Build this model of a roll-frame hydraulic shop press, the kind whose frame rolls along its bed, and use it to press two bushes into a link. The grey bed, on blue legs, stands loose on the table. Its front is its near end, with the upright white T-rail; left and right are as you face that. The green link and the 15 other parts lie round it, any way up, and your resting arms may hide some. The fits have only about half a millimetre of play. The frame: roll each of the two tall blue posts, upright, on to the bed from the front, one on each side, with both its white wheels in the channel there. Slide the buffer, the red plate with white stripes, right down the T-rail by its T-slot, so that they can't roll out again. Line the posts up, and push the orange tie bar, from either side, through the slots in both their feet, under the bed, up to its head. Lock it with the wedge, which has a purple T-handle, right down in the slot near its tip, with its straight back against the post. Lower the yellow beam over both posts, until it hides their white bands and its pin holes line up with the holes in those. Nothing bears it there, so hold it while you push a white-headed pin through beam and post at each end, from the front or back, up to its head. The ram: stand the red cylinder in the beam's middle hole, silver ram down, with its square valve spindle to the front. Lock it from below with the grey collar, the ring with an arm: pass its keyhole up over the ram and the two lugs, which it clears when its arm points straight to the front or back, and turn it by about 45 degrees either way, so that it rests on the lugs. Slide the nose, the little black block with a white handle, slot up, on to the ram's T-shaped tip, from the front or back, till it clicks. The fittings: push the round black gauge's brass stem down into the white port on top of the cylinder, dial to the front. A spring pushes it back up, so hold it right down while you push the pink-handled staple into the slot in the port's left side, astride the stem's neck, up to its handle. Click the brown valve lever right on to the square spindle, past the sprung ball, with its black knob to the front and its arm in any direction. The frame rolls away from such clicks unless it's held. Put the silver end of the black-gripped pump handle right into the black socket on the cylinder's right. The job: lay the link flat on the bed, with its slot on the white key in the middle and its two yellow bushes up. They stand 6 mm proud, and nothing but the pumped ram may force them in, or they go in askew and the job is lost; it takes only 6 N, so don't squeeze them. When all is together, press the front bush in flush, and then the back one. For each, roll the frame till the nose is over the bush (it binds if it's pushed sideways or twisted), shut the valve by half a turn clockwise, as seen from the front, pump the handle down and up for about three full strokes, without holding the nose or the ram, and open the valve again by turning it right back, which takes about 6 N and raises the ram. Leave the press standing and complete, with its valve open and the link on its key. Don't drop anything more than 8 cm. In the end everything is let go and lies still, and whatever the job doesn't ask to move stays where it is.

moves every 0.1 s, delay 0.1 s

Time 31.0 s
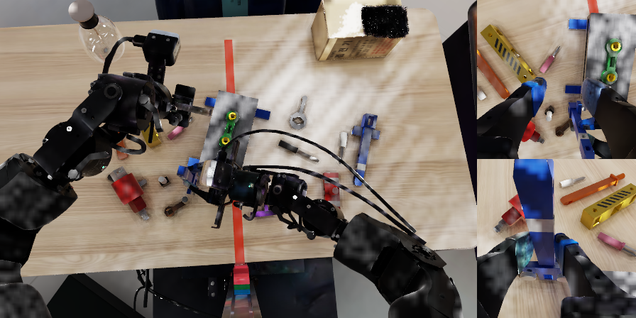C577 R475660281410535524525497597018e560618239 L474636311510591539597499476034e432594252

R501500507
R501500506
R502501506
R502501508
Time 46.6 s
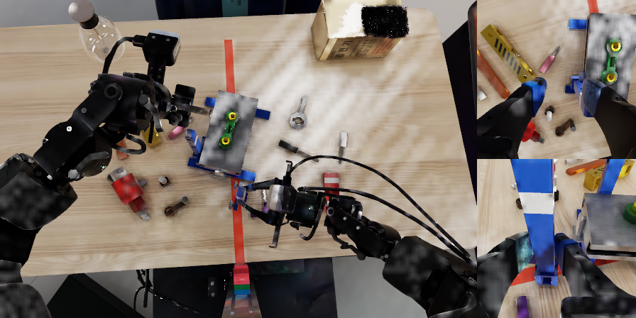C577 R501666272408530524524496597018e574613230 L474636311510591539597499476034e432594252

R499496503
R499495503
R499495503
R500496503
R500497503
R500498502
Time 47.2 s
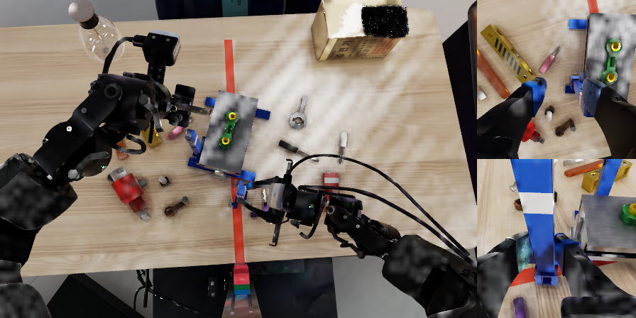C577 R501666273407529524524496597018e573613231 L474636311510591539597499476034e432594252

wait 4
R501499501
R501499504
R502500506
R501500506
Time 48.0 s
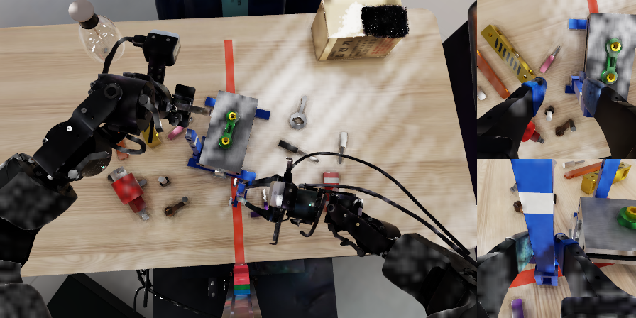C577 R501665274407528524524496597018e573613231 L474636311510591539597499476034e432594252

R501500505
R501500505
R501501505
R500500505
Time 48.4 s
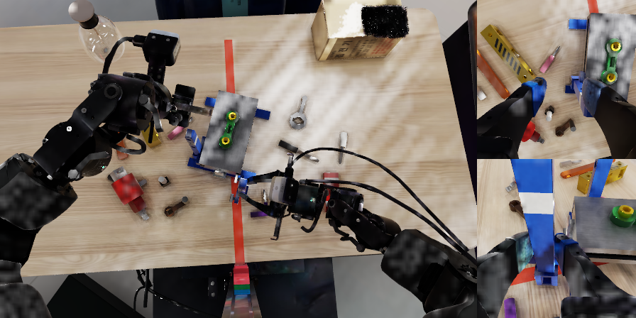C577 R501665276407528524524496597018e573613232 L474636311510591539597499476034e432594252

R501500506
R502501507
R501501505
R500501502
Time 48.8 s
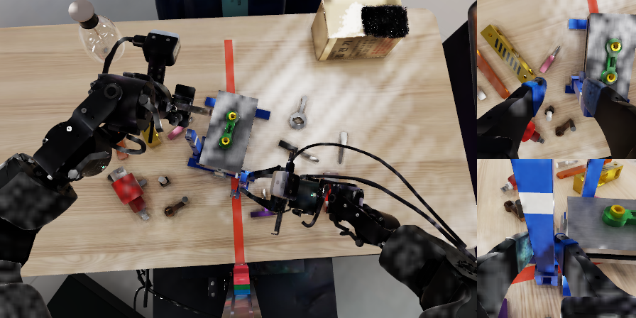C577 R502665278407528524524496597018e572613234 L474636311510591539597499476034e432594252

hold
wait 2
R500500503
R501500506
R502500508
